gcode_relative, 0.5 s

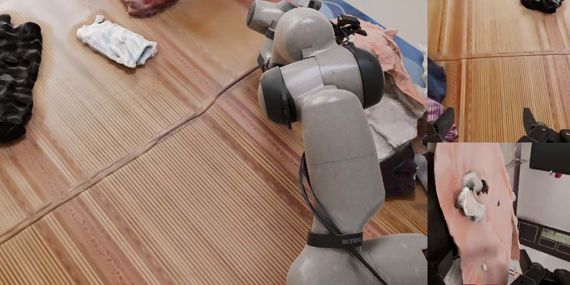R 488 -878 86, -50 -76 -41, -4 -45 89, 89. L 346 342 346, 46 0 -89, -1 -100 0, 89. Camera -33 40 1059, 44 -33 -84, -60 -80 0

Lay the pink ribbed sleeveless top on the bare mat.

T1 G91 G1 X-6.5 Y-12.7 Z4.9 A0.0 B0.0 C0.0 S89.1
